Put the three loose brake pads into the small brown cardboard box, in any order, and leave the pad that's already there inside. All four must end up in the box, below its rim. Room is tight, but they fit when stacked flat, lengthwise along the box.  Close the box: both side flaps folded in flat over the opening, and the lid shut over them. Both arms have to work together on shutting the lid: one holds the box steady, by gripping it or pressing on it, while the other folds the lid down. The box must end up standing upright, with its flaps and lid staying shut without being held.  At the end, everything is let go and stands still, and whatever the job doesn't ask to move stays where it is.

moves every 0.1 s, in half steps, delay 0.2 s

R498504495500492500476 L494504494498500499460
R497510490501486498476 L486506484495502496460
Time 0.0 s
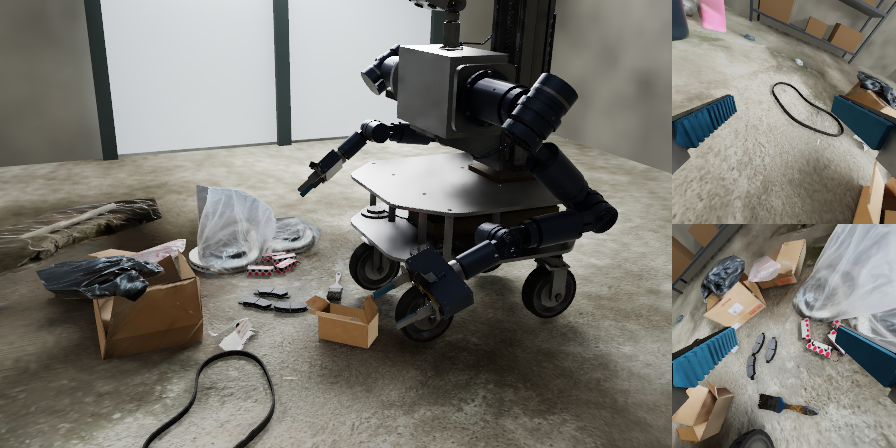C519 R470662786427562471502544590091e594621820 L525663578412537469457469585092e655628633

R490516481503470497492 L471514468488502491460
R483522470503454497500e393498678 L459520455484504490460
R478526467503446497500e352472702 L445526442479506488460
R477528468505442498500 L434532431474506484475
R476528468505440498500 L432530430476506485494
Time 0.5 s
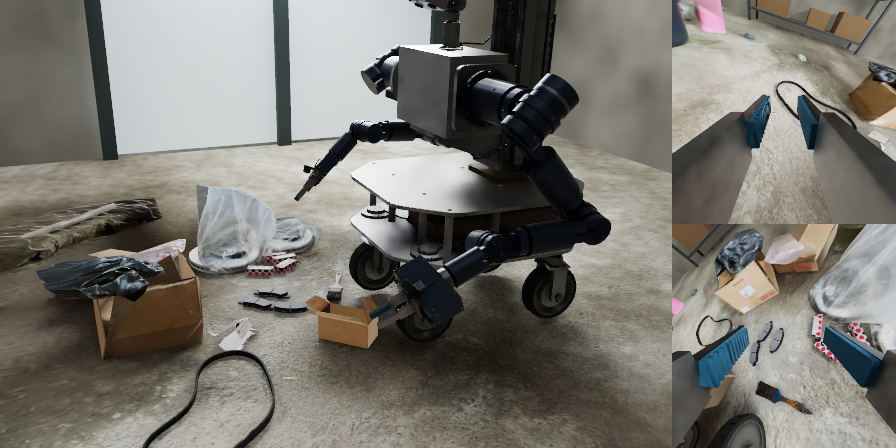C519 R467666780438563453478544587069e577621844 L518667571414540468457479588016e648634626

R476526468505442498500e289400613 L437528434478506485500
R475524470508452496500e305408563 L438528435476506485500
R473526475514460497500 L438528435476506485500
R473530456527476495500 L433530433476506485500
R470536447539488497500e403554428 L430532430476506485500
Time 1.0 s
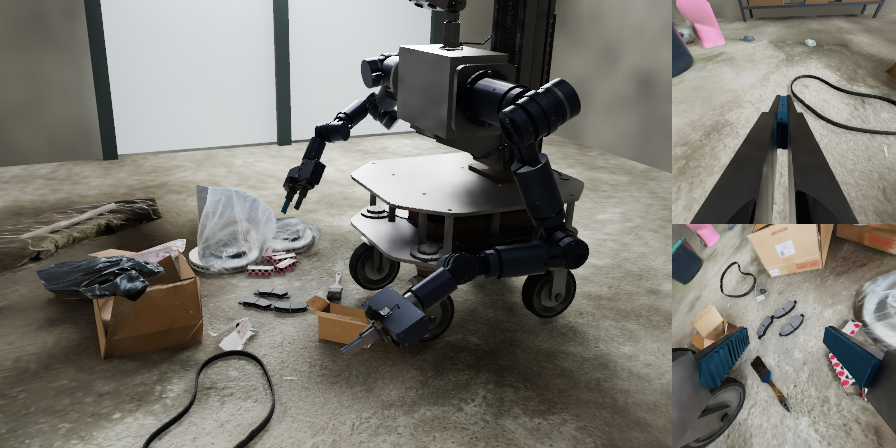C519 R461673770470567432438540567069e530606871 L501677554419546464462505592000e629641608

R476540432549498501500e400578389 L440526438479506486500
R474542431557508502500 L449518447483504489500
R477536428552508502500 L466512464488504493500
R482532434548506503500 L478506479491502497500
R490524452533504502500 L489502490
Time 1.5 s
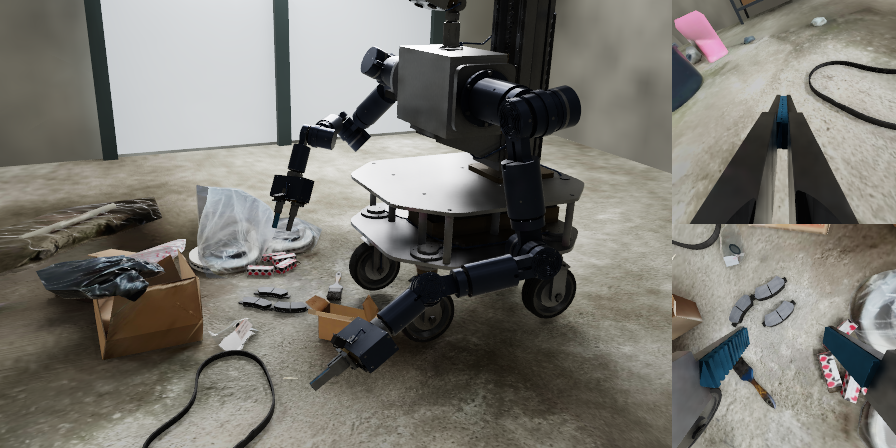C519 R455684755475591465436512576069e503618847 L486685539423549459468527591000e612642597

R495514466522504499500 L495498496e499498491
R498508487511504500500 Le504498489
R503502492
R504504501
R504504501
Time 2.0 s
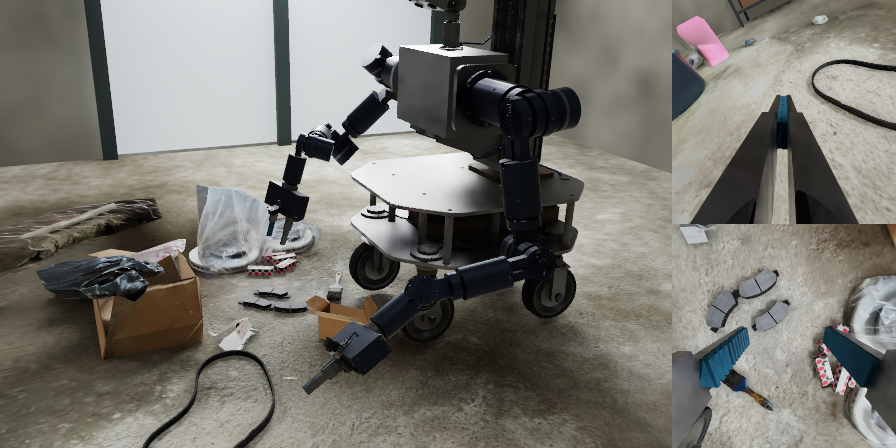C519 R452688746473596488438493578069e491622822 L484686537424549458469530590000e609641595

R504504501
R504504501
hold
L499500497e500498494
L495502490504498501500e494498494
L490504479507496505500e484498498
L483504470511494510500e475498499
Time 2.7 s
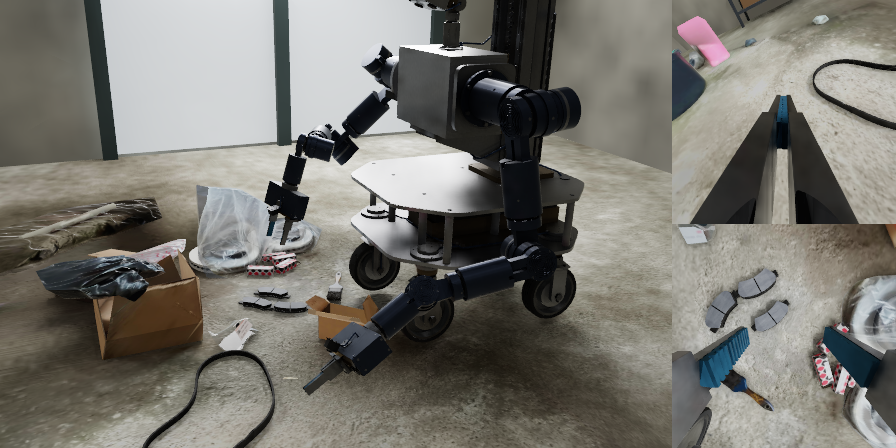C519 R452688746473596488438493578069e491623822 L484686536424549457469530590000e608641595

L479504463512492513500e468498499
L477502453515490516500e460496498
L474500448520488522500e454494498
L474498444523486525500e447492500
L474496444523482530500e441488500
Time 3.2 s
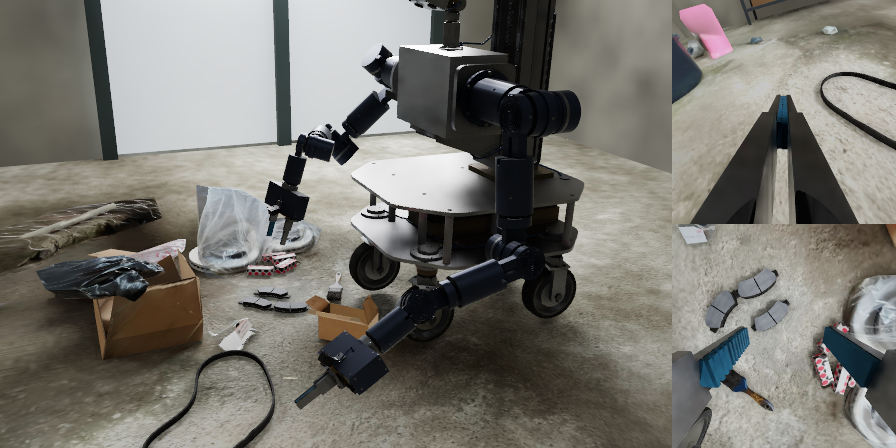C519 R452688746473596488438493579069e491623822 L480688526422545457460516590000e600640594

L474492444528478536500e438484501
L477490447529478538500e434480500
L480486450532472541500e432476501
L483488460531470543500e428472504
L486488467534466546500e428468504
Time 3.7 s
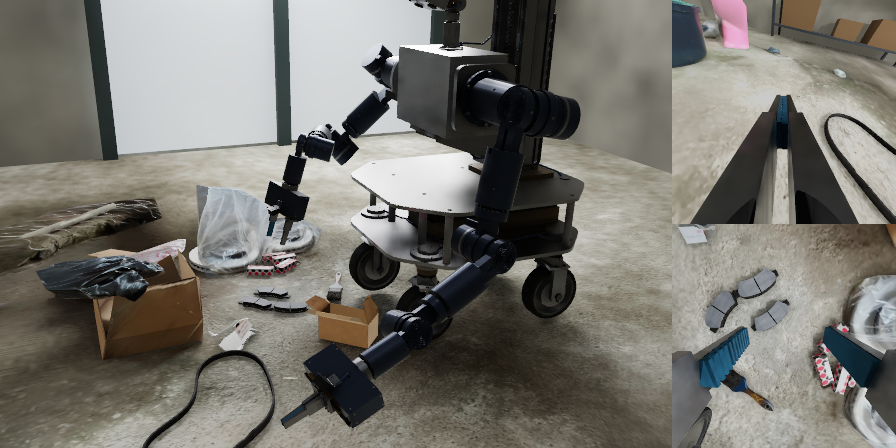C519 R452688746473596488438493579069e491623822 L474687511419532451444480580000e584636595

L490490481534464546500e428462506
L492496497534462546500e428458506
L492500516535462545500e430454506
L494502534534462540500e433450510
L493506555536462535500e435448515
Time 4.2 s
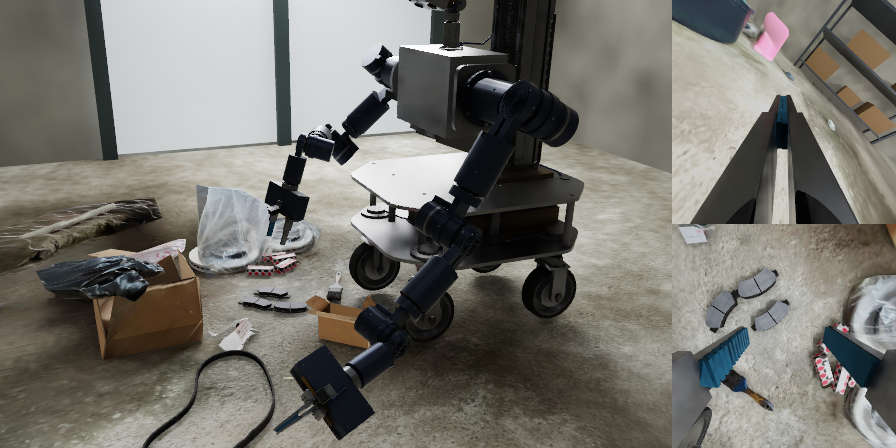C519 R452688746473596488438493579069e491623822 L472686507428517433441434547000e566627596

L488506574538462531500e439446516
L485504593535464526500e447446512
L487500606533468520500e450446514
L487498617532474516500e457446514
L488490621532478512500e461446514
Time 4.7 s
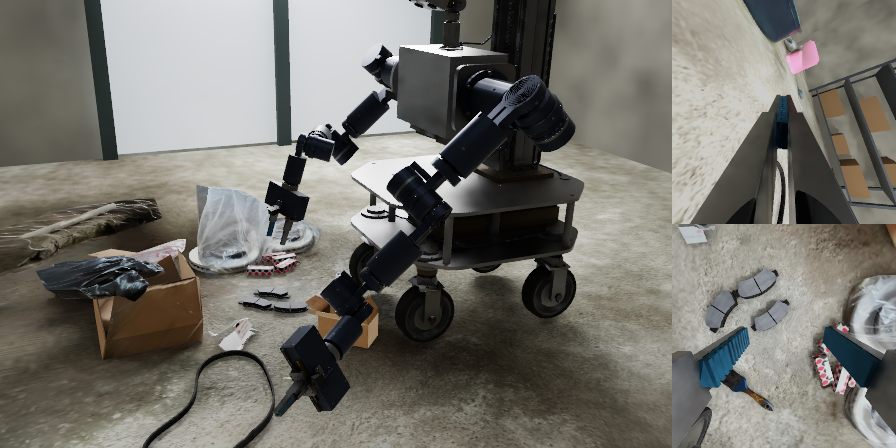C519 R452688746473596488438493579069e491623822 L471689522447523418453412505000e551614600

L488482621529480508500e467450514
L490476616526484505500e473458516
L491474607522488504500e476460513
L495474590516492502500e481466512
L498478576513496500500e486472510
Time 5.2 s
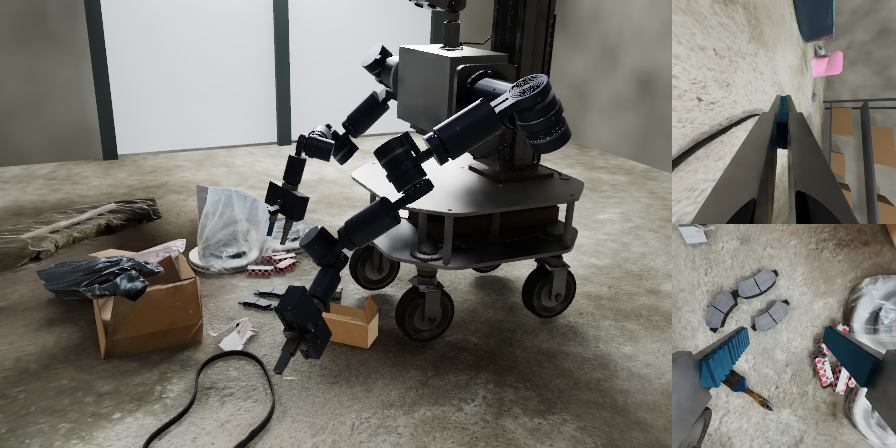C519 R452688746473596488438493579069e491623822 L468686557462544419464412470000e541600604

L498480552509496499500e490478505
L499488527e495488502
L499496508e498494499
hold
hold
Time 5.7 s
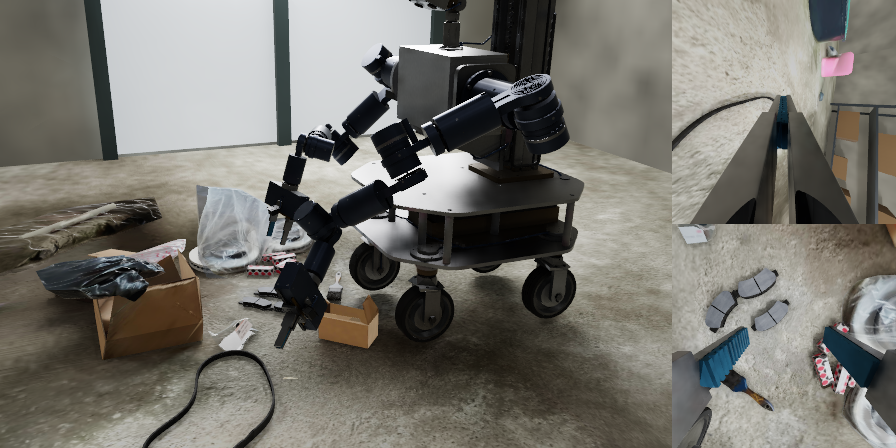C519 R452688746473596488438493579069e491623822 L468682572465551421465415461000e538595606

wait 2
R501502498500504500500 L508502513509498499500
R501506496500508500500 L516504531515498495500
R502512494501518498500 L532508565531494486500
R501518492501526498500 L548512596544490478500
R503526486498536499500 L552510604549490477500
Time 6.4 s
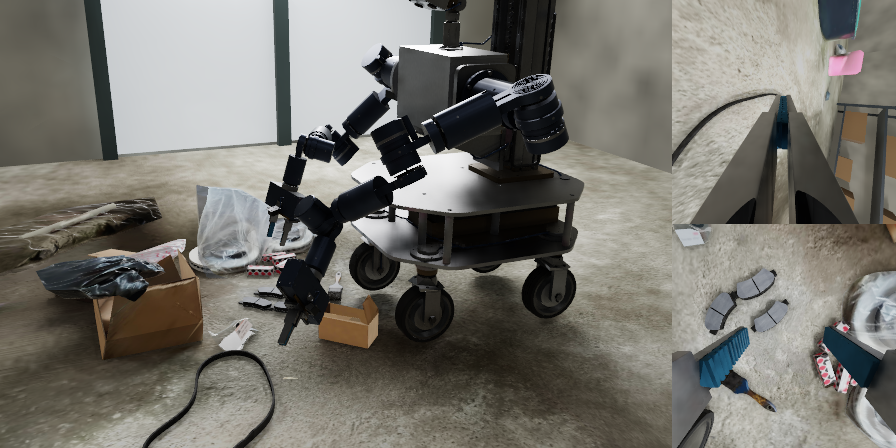C519 R452689746473596488441493580069e491623821 L469683576466556424463418456000e537593605

R504534484498548499500 L551512606548490479500e509494465
R506536483500548500500 L554514609551488476500e513512471
R506536483500544500500 L559518617554486475500
R508544484498542499500 L556516614551488476500
R509552482496542499500 L556514610549490475500
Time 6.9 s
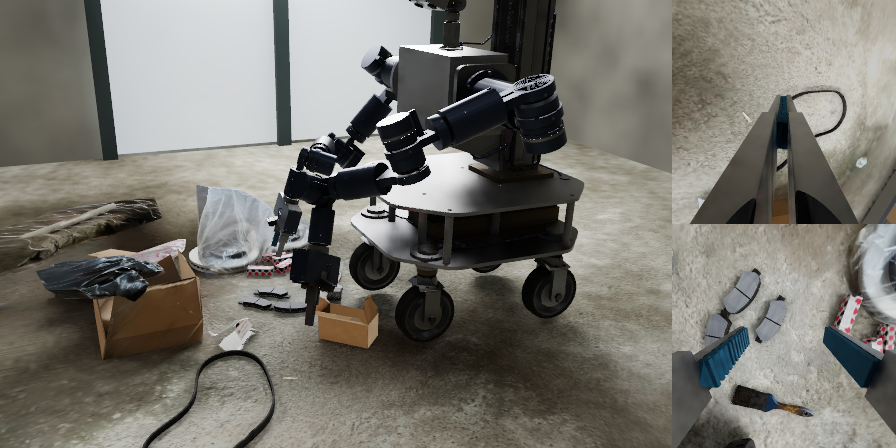C519 R452698743471596499478494597069e495628809 L485687608490591460455460420000e538589596

R512566479494544498500 L557514612551488476500
R513578477492548497500 L559514619554488475500e523556500
R511568481492540497500e536516454 L558514617552488474500e527562508
R512552485494530498500e531512462 L558516610549488475500
R510536489496520499500 L556514610549490475500
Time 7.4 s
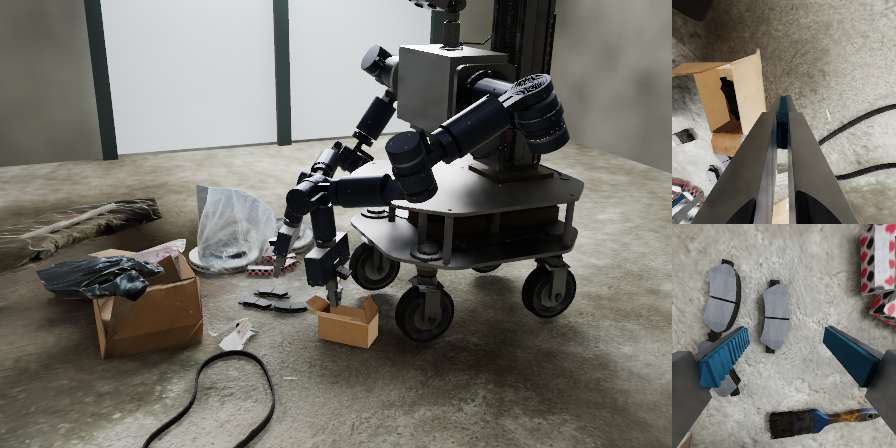C519 R454714739474596507520498598069e502632797 L500691639514599507460512409000e542597594

R505522491497512501500 L556512610549490475500
R501510496 L540508578534492483500
L525506549521494489500
L511502521508496495500
L504500506
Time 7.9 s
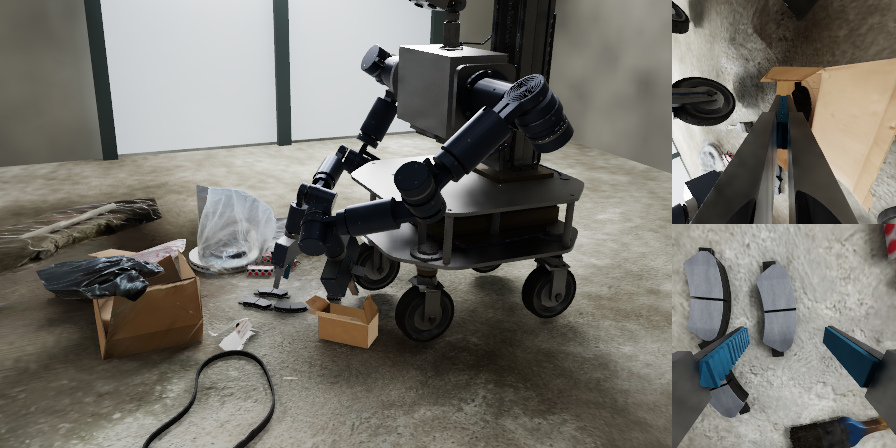C519 R456721737476597507533501594069e506633792 L513694663531584545473553419000e548609598

hold
hold
hold
R499504497500496500500 L496508501495492502500
R497506497500494500500 L491514501489486502500
R493514495499492502500 L492532499483480505500
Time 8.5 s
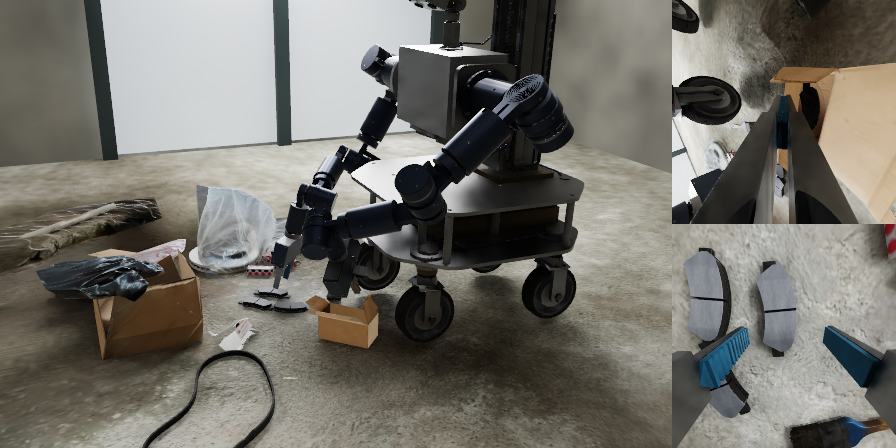C519 R456721737475597507533501594069e506633792 L514694665532582547475555420000e548610599

R491524495499490502500 L492548499481474506500
R493528495501490503500 L513544492488484504500
R496526494501492503500 L532532488
R499520496 L548518479
R500516500 L556506476
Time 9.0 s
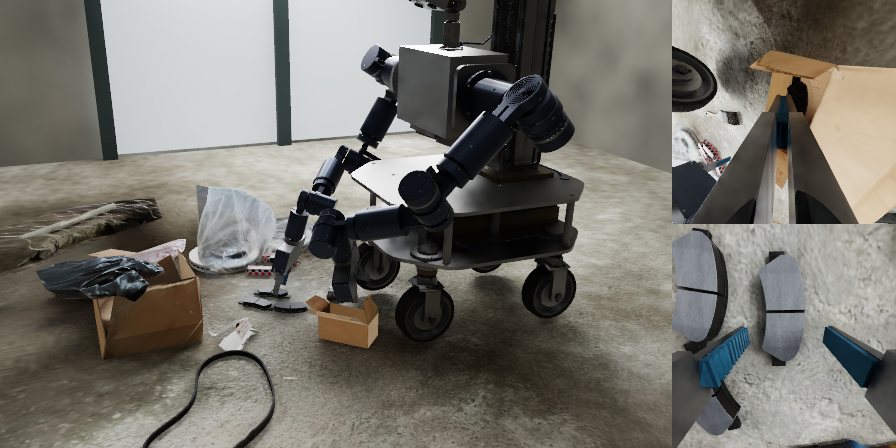C519 R454726736474596506526501597069e506633791 L513701666520589541488544411000e551613597

R500510500 L551504476
R500506500 L545502480
R500502500500500500460 L529502485
R498500499500500500460 L513502492
R498500499500500500460 L505500498
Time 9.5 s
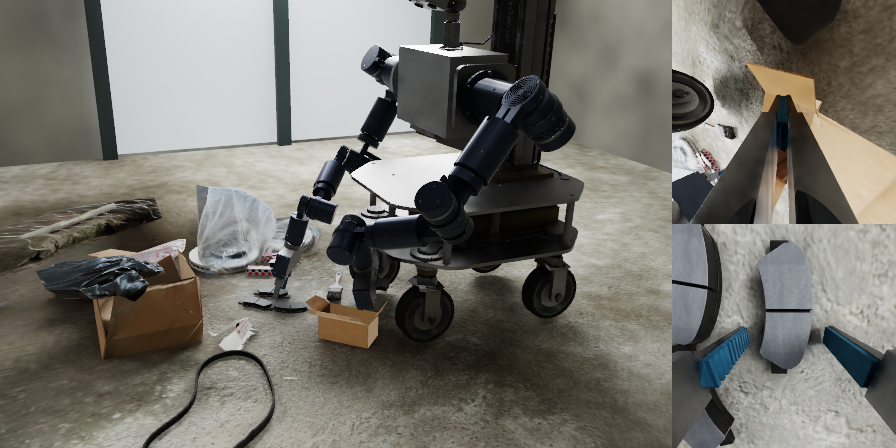C519 R454730736473596506524501597060e507633790 L526704660520589541488543411000e560616586

R500500500500500500460
R501500498500500500460
R500500500500500500460
hold
hold
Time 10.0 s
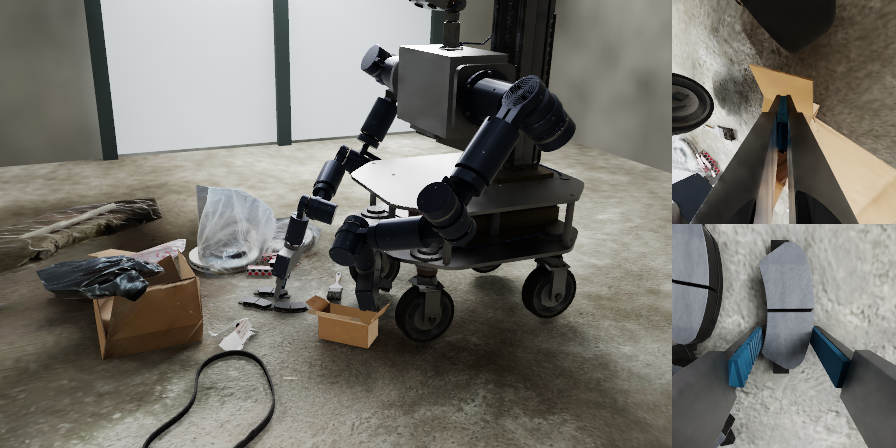C519 R454730736473596506524501597044e506633790 L527704660520589541488543411000e560616584

R500488500 L491488501
R500474500 L482476502
R497454497497496501490 L461458507497504503500
R494440494496492501490 L443442511495510509500
R482432479489474502490 L425442519488530521500
R472428464481454506490 L413450524482546532500
R466430458476446508490 L406454530480554537500
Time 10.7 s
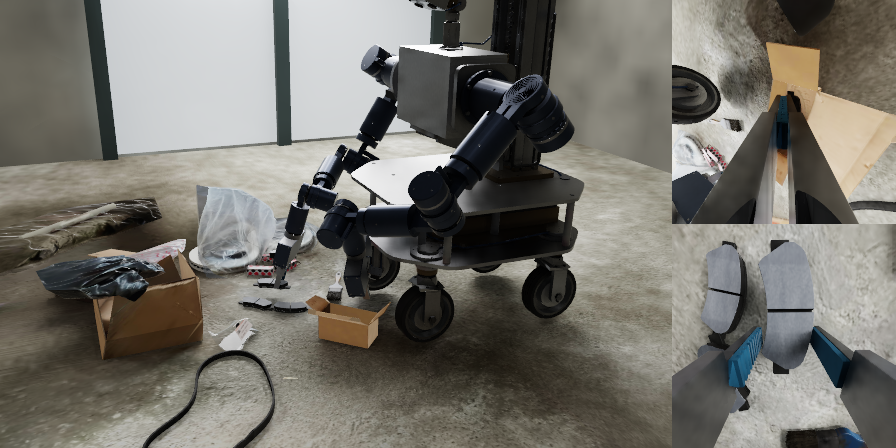C519 R454719733473596500517504598044e504633795 L518695661518591536480540410000e554610588

R464434453474442508490 L404456531479556539500
R461432450472440507490 L406458530477554539540
R460428447470436506490e460472539 L411460529478552537540
R463432448474438508490e460468524 L411458529480554537540
R472438449478444509490 L406456530479556539527e485478554
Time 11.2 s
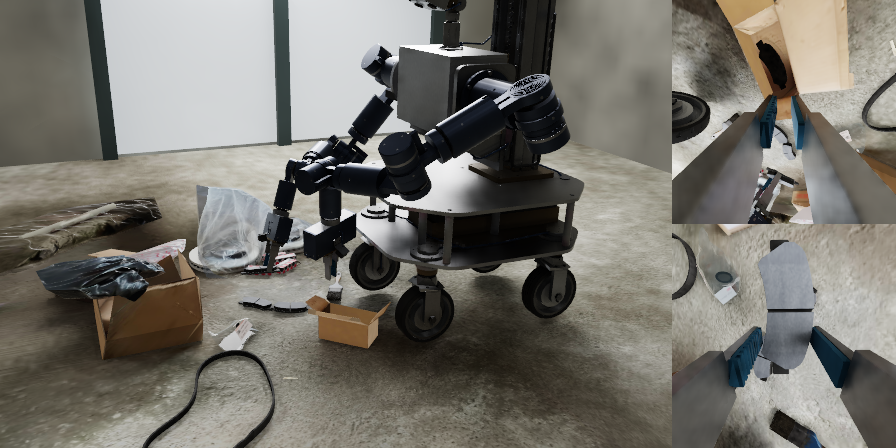C519 R446701721478591464462526589044e496629809 L493683668498599513430508429025e539597605

R493452449489444519490 L406458532479554539512e491486548
R511464447497444531490 L412460532480552537500
R531478450508446537490e458460491 L434470523485538529500
R536486454513450541490e451448489 L457480514491524518500
R538488454513446545490 L481490506495512507500e505518508
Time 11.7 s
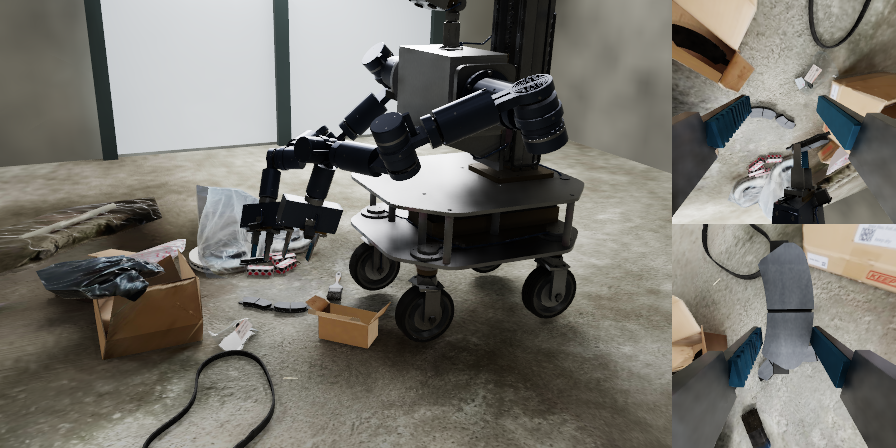C519 R444689708488584446417522551044e487621810 L470673676468595503409470472063e535591617

R541486451515444548490 L496496501e509526505
R540488453513448545490 L500504500
R537488456513452541490e467450456 L500502500
R525488467508464531490e473456463
R515490476505476521490 Le508520503
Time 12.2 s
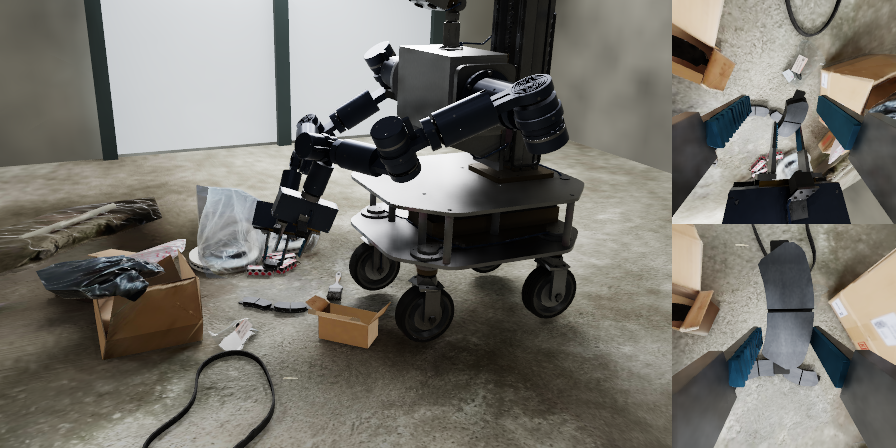C519 R454687697481584449402483510044e478610804 L466671677463593503409464481063e536592619

R507494488503490510490 Le508520503
R504498495
hold
hold
hold
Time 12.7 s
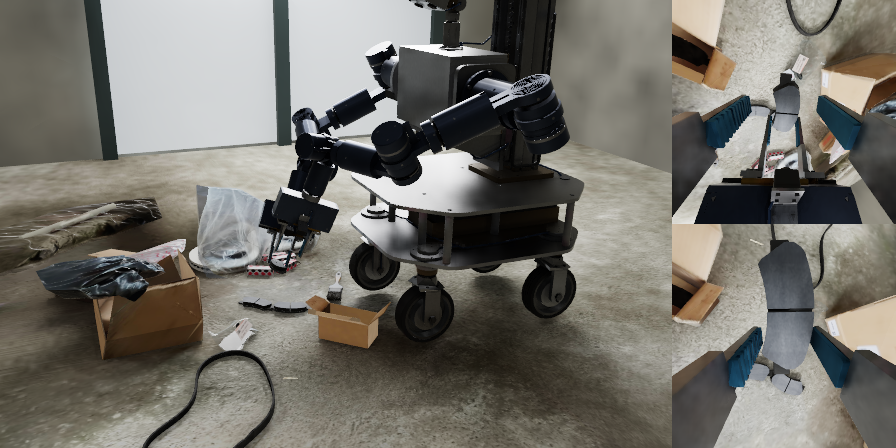C519 R458686691477583450406468491044e474605798 L466671678463593503409464481063e537594620

hold
hold
hold
hold
L494510504
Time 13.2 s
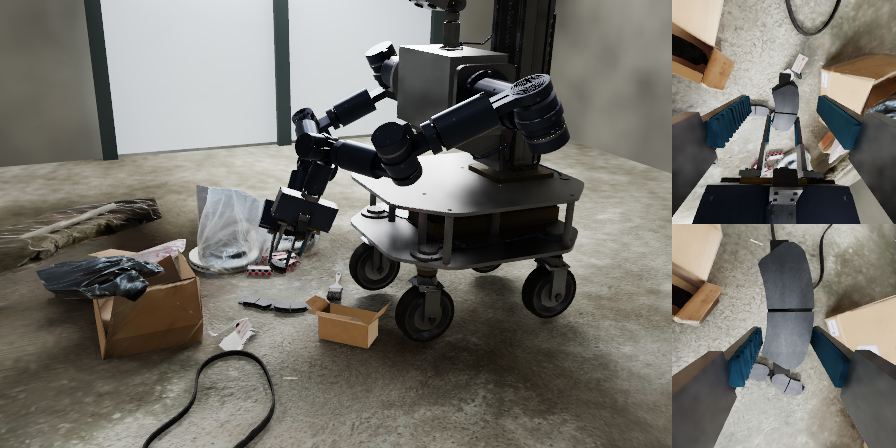C519 R458686691477583450406468491044e474605798 L466671678463593504409464481063e537595621

L488520509
L481534510
L478546513503500499500
L481544512
L485536507
L490524505e509510527
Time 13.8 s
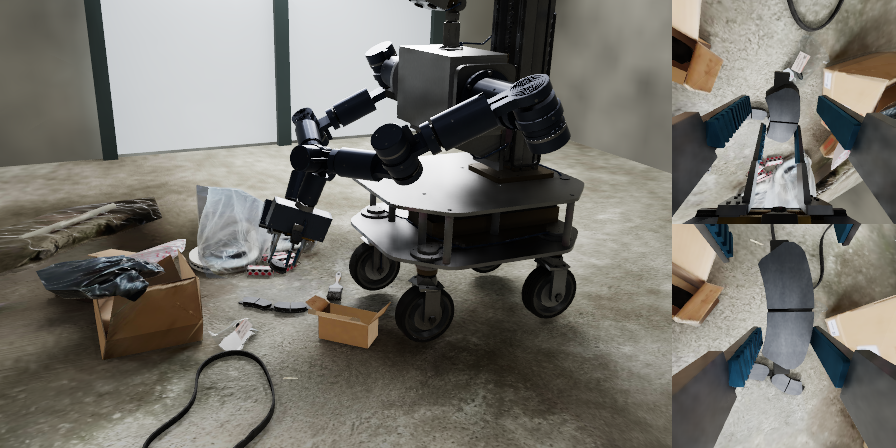C519 R458686691477583450406468491044e474605798 L462679679463593504409464481063e538596626

L494514504e508512518
L499508502500500500460
L500502500500500500460
L500500500500500500460
L500500500500500500460
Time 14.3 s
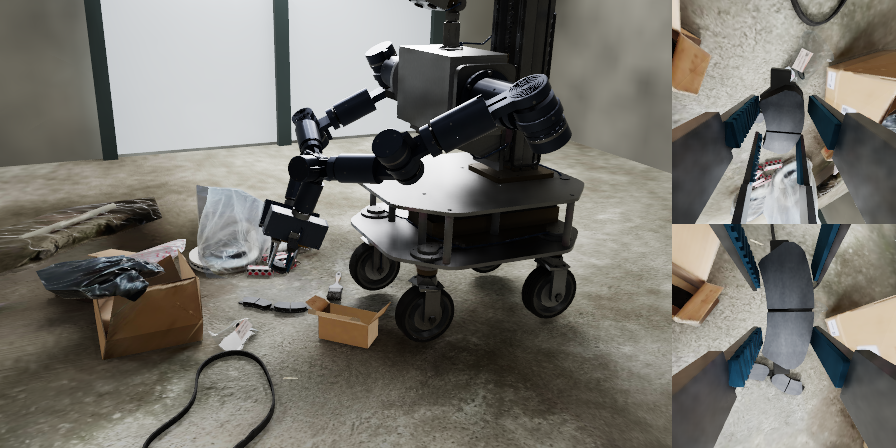C519 R458686691477583450406468491044e474605798 L460684679463593504409465480046e539597631

L500500500500500500460
L500500500500500500460
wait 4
R500500500500498500516
R500500500500498500516
R500500500500500500511
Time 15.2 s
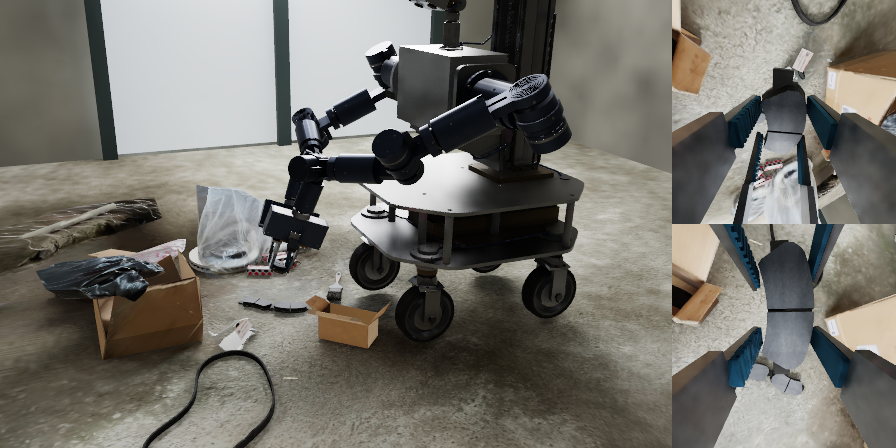C519 R458685691477583450406468491046e474605798 L460684679463593504409465480043e539597631

hold
hold
hold
R504488508
R506474517
R507460532499504502500 L514500497504492495490
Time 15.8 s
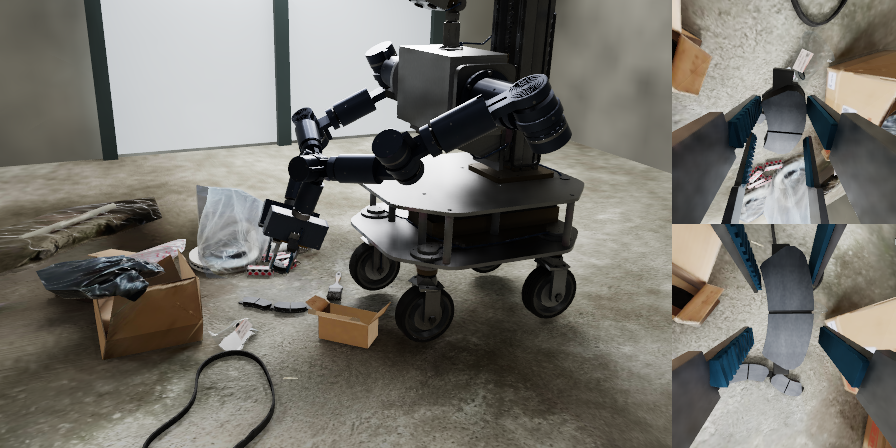C519 R459685691477583449406468490060e474604799 L460684679463593504408465481043e539598631

R510452542497506501500e479466541 L528502493506484489490
R500492558492520505532e504508559 L561508484511466481490
R487530570486532510532 L587510476518448473490
R490576575482540508515 L594514470520446469490
R487600572478546507500 L591512473519448471490
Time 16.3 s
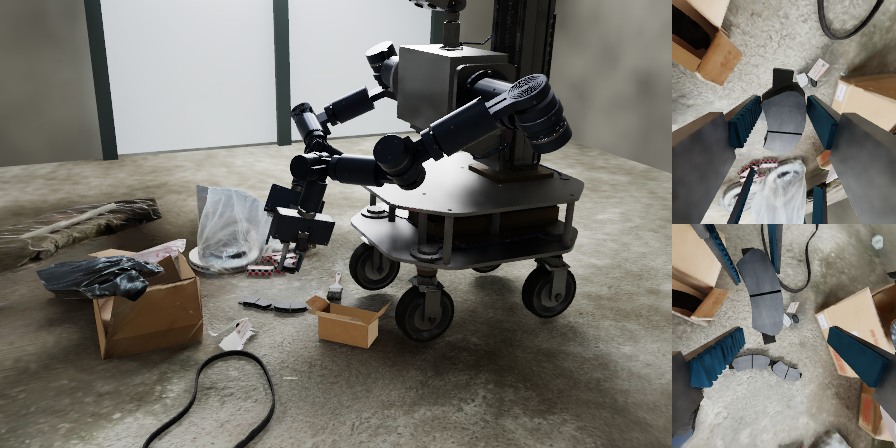C519 R460678701469579447406465502085e475605809 L469684678472596505411476460043e540601627

R511616546478540490500 L588522475516456474490
R529622521475532476500 L588532475515462476490
R536614500472524471500e587560506 L585540478514464479490
R541608493474518467500e582552496 L581544476511468481490
R534580493482512474500 L583548477511470481490
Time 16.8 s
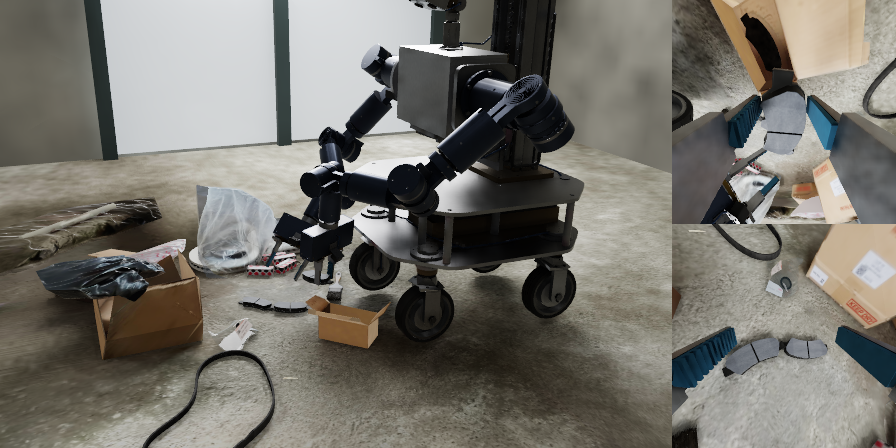C519 R459705713455571446413478543092e496626821 L493690672493599513435506424043e547612612

R525554494487508483500 L583548477513468481490
R513524494493504491500 L561536484509476486490
R507508498 L538524488505486491490
L517510495503494497490
L504502499
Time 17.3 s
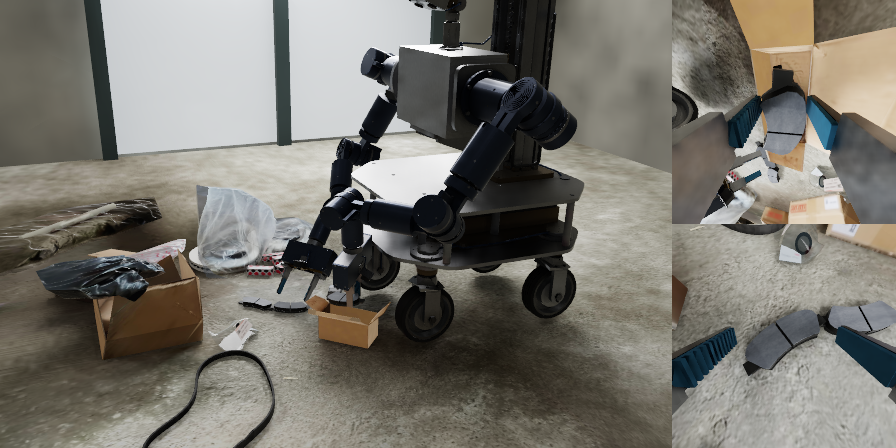C519 R466721713462571440415499553092e509634820 L512701666503597522459522412043e559623602

hold
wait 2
R496510494499512502500 L502506501
R490520486497526503500 L504514501497500501490
R500528489495520502500 L503528503
R504532495497510501500 L504540506497500503490
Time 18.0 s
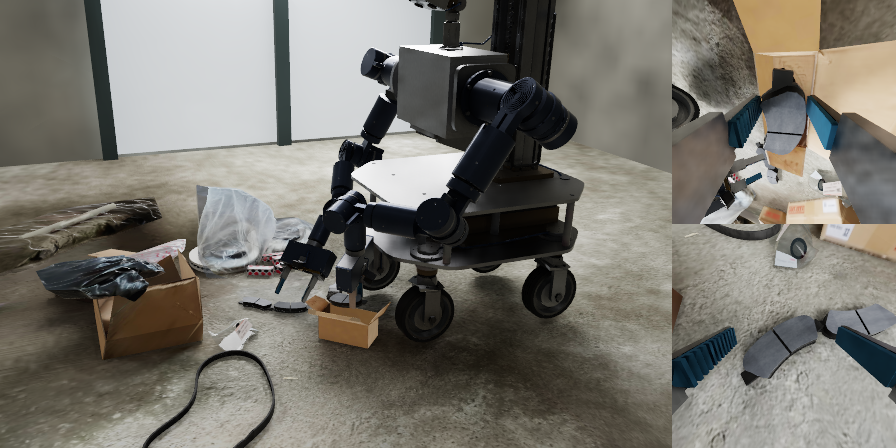C519 R464721711459570441417499556092e511635818 L513702666504597523460523411043e561624601

R500524506 L505548508
R494508511 L505552510
R493502525 L505546510
R497502537 L505540510
R501502539500500500486 L504532508
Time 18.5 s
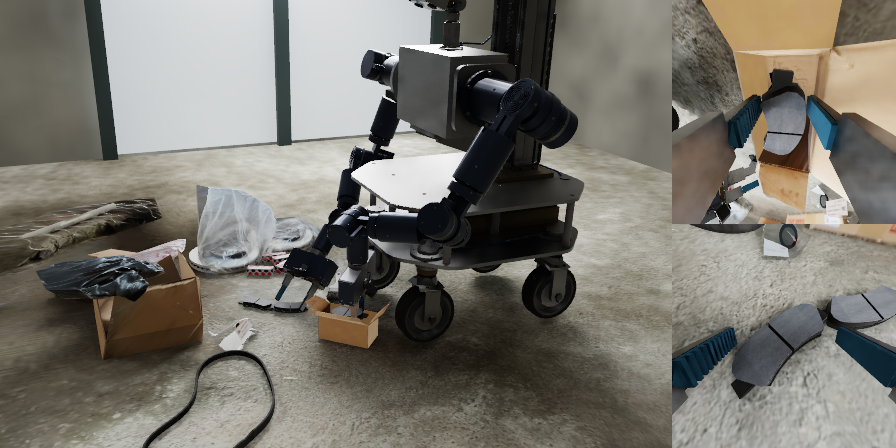C519 R464727712453568444423499564092e519639813 L514714667502598521461520410043e563627605

R502502537500500500486 L502524505
R500502534500500500478 L501516503
R497500531502500501481 L501510503
R498500518502500501493 L499504502
R500502506e510502502
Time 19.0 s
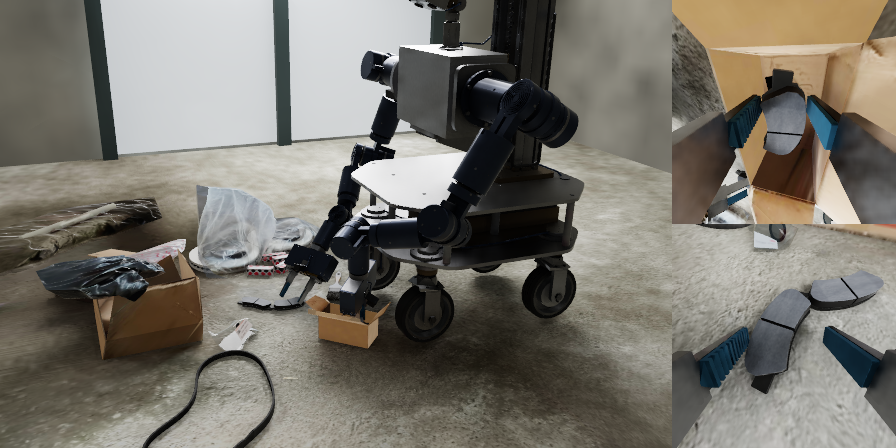C519 R464727720453568443423500564066e521638820 L515721669502598521461520410043e564628608

R499502502e511504500
hold
hold
hold
R509504493499504504495 L502502501
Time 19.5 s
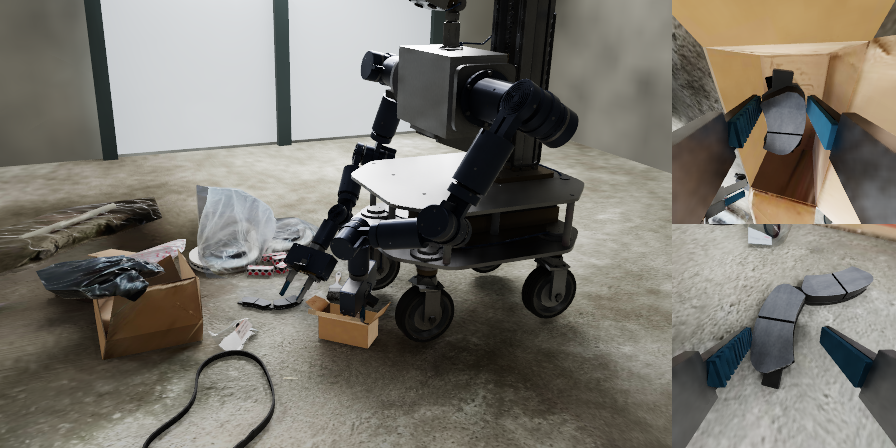C519 R463727722453568444423499564063e522638822 L515721669502598521461520410043e564628608

R516508485500508506495 L502504501
R516504486501504504460 L500504500499498502514
R506500496500502500460 L500502500499498502506
R500500500500500500460
R499500502500500500460
R500500500500500500460
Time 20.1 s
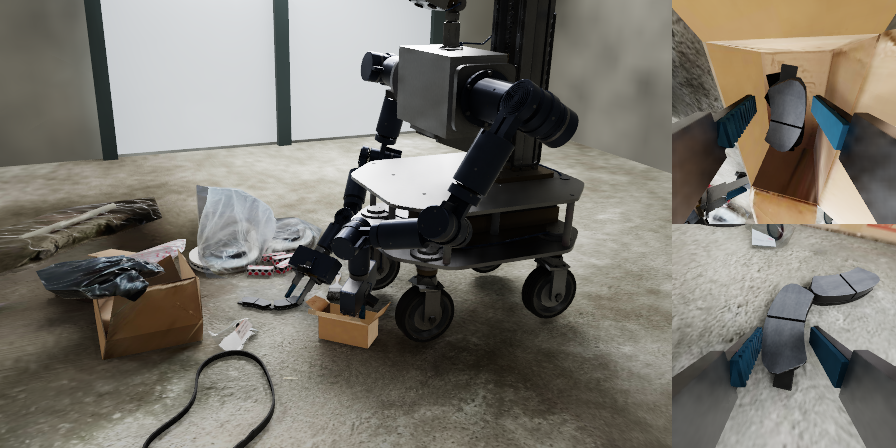C519 R466728720449567445425497566043e526640819 L515721669501598521461520410052e564628608

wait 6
R499492504 L498490499500500500494
R499484504500496500490 L497478497500500500494
R496468499501490503490 L497456490
R496452492501484503490 L495438485
R500438470502474507490 L491428484497504501500
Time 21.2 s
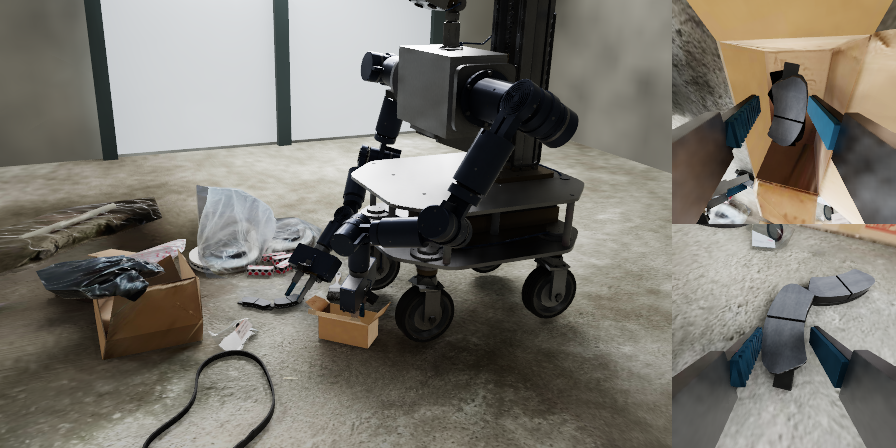C519 R466726721450567445424497565043e524639821 L515718669501598522461520410045e564628607

R500430453502464511490 L486424484495508502500
R502426437503458516490 L472430490488524509500
R505424427504454518490 L460438494483538513500
R505428427502456518490 L449442499477548517500
R503430433503460516490 L444446501472554519500
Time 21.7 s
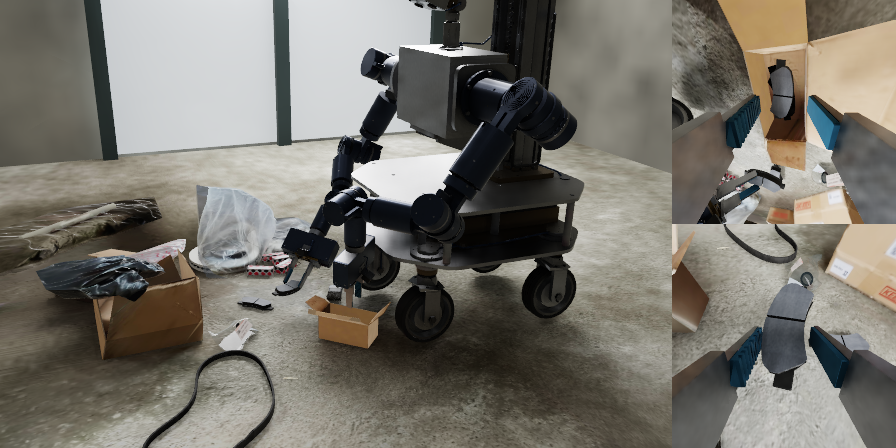C519 R467709709463564433409486538043e507632825 L510700666499599515449513415045e558621603

R506432430503458516490 L442446502472556519518
R508430426503456516490 L441446504474556520518
R515442429503460516490 L437444503471560521505
R521452431503464514490e446444438 L435440502468562523500e461442524
R527466437502468511490 L439442503471556521500
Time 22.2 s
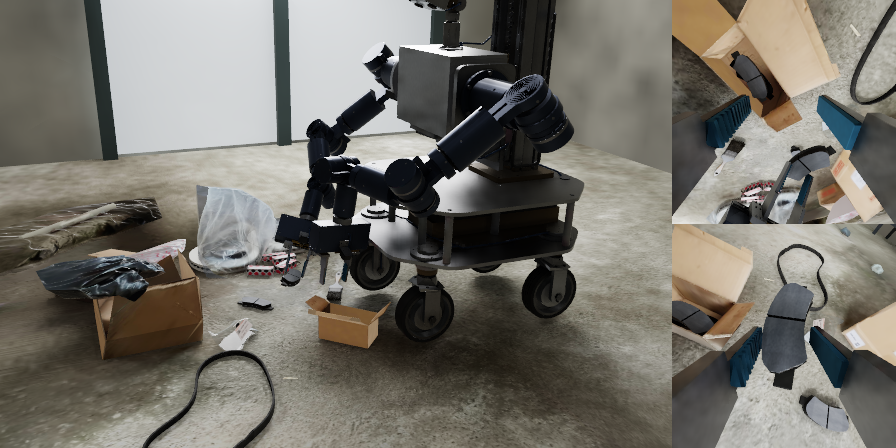C519 R470692691482563424404472499043e484617815 L495686666484598494414483452063e545609611

R527474444501474509490 L445448504475552521500
R521484461502482507490 L461464501482538515500
R513488475501488504490 L475476499488524509500
R506494489499494502490 L487488502494510504500
L497496501e505510504
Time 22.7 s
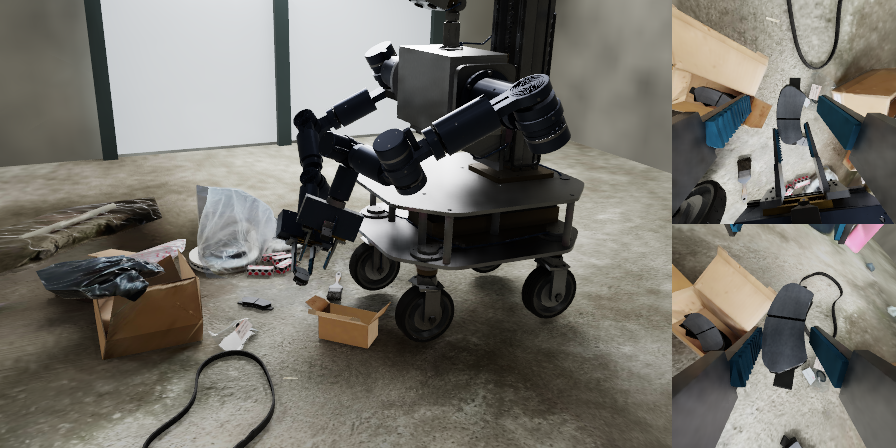C519 R476685678495563423410464476043e475607802 L483674666463592485407463500063e538598615

Le506512502
hold
hold
hold
L496512501
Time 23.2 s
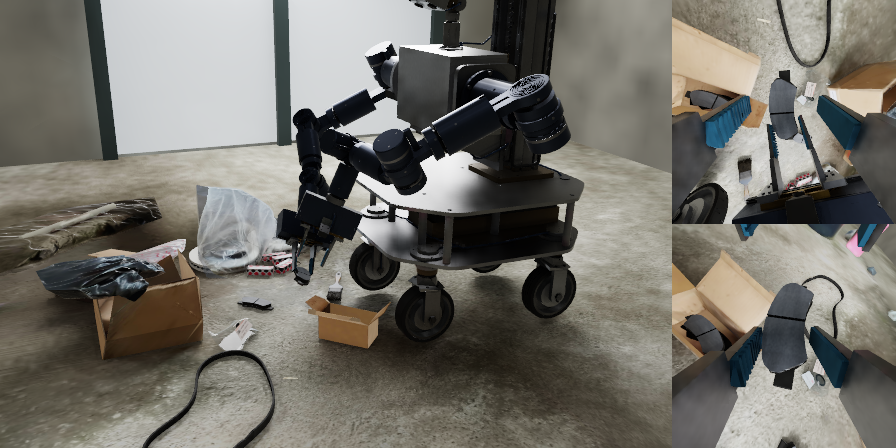C519 R477685677496563423410463475043e475606800 L481672667461591485408461503063e539599616

L490524503502500501500
L484540503
L480552501503502499500
L483548500
L486540497
L490524498e510518508
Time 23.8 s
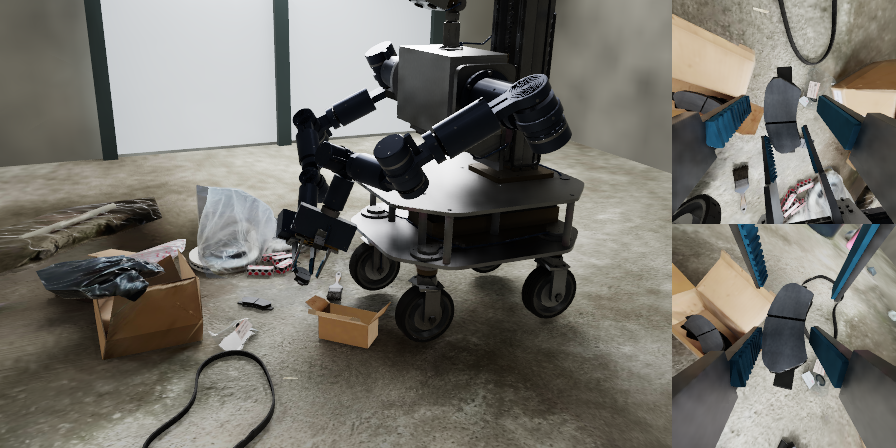C519 R477685677496563423410463475043e475606800 L478681666461591486408461503063e540602617

L496514499e509514505
L500508500500500500460
L500502500500500500460
L499500497500500500460
L500500500500500500460
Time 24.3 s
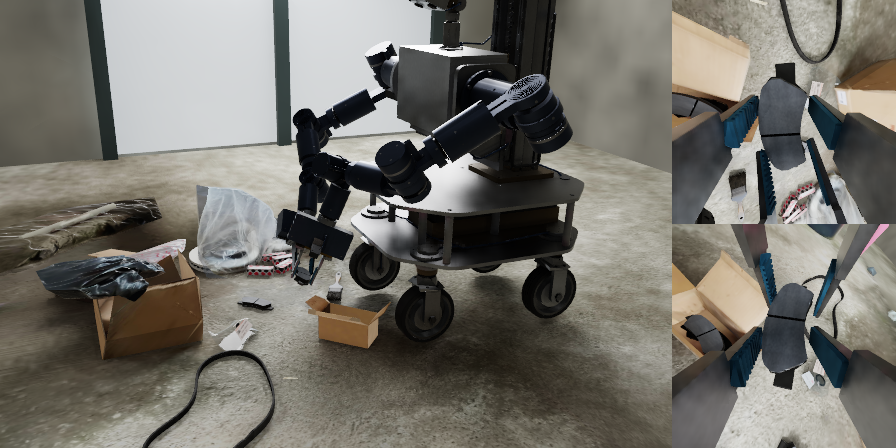C519 R477685677496563423410463475043e475606800 L476686666461591486408461503046e542604619

L500500500500500500460
L500500500500500500460
hold
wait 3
R500500500500500500516
R500500500500500500516
